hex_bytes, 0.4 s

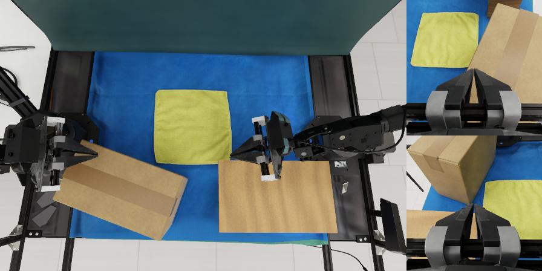R 91 553 77, -87 48 -11, -8 8 99, 0. L -254 510 72, 75 65 7, 6 3 -100, 0. Camera 806, 2 97 23, 100 -2 0

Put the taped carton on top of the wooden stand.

7E86B19E475D718843FFF5DE8A262B80C6E8812FFF
